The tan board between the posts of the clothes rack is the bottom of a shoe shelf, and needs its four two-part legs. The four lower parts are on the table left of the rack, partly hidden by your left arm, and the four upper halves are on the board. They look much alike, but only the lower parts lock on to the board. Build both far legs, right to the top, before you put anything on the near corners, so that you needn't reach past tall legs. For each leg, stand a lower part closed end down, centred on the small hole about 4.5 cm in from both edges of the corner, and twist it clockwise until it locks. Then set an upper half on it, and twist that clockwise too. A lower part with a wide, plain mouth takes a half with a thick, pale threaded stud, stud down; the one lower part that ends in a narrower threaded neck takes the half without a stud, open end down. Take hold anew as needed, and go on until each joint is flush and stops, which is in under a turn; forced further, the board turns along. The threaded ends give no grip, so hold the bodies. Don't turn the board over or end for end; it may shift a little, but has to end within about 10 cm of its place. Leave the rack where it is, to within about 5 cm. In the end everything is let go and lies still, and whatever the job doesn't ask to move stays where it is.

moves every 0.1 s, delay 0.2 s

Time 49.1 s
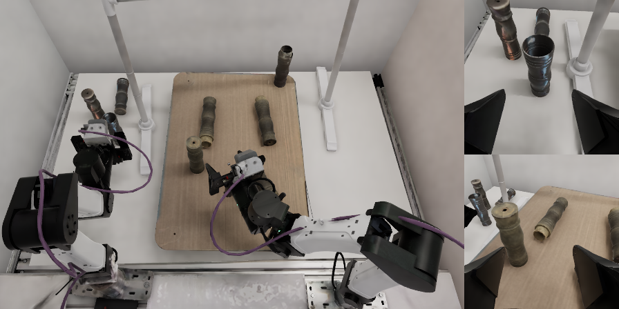C560 R496685353455494589589503545080 L415712386488516598599500512078

R487513495501493497500
R493510497500496497500
R495511498500497497500
R496512499500498497500
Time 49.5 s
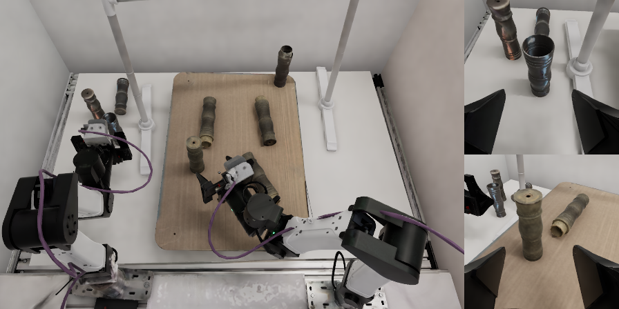C560 R490689351446493584584501554080 L415712386488516598599500512078

R496512499500499497500
R497513499500499496500
R498513499499499496500
R499508499
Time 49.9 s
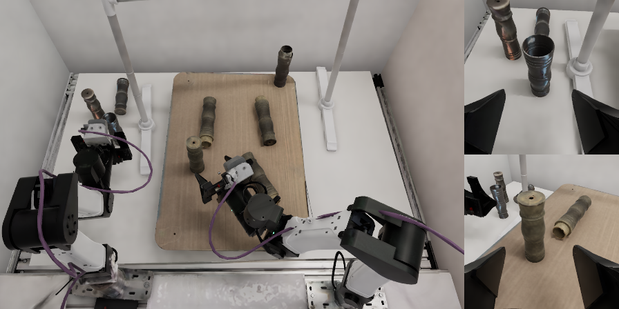C560 R489689351445493583583501555080 L415712386488516598599500512078

R499503499
hold
hold
hold
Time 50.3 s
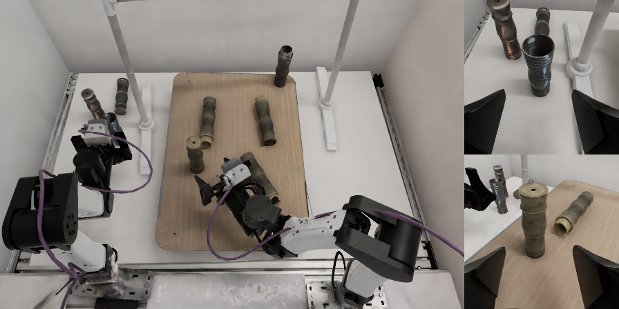C560 R489691351444495583583499556080 L415712386488516598599500512078

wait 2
R491510508500499500500
R481519516501497501500
R474526524
R470519530502498503500
R475499534503500507500
R478486533504501508500
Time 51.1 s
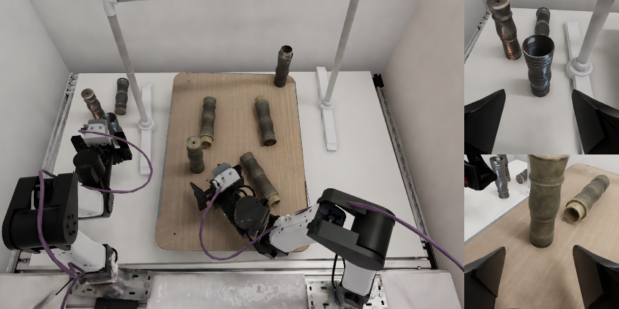C560 R485702352441501581581496559080 L415712386488516598599500512078

R483481530504501508500
R486483527503501507500
R491486521503501506500
R494487518502502505500
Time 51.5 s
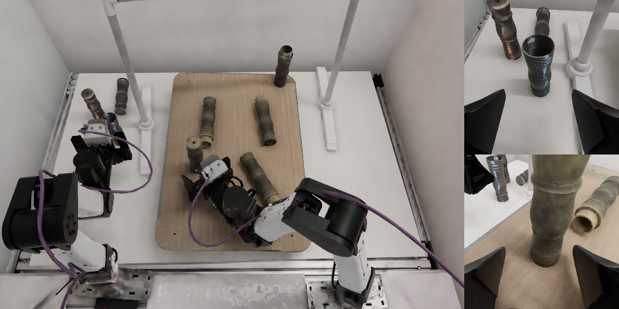C560 R477707360441500581580496559080 L415712386488516598599500512078

R497487513502502505500
R497485511502502505500
R499486511502502505500
R499487511502502505500
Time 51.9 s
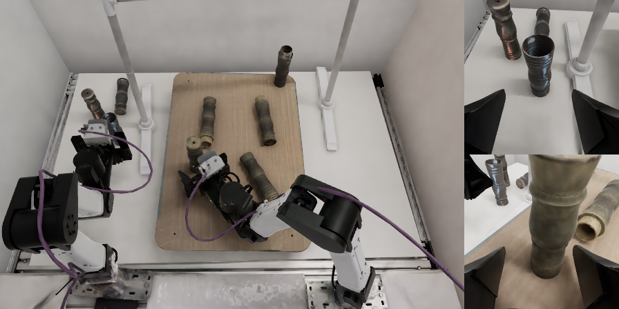C560 R476707363441499580580497559080 L415712386488516598599500512078

R499487510502502505500
R499486511502502505500
R499486509502502505500
R500489506501501504500
R500495502
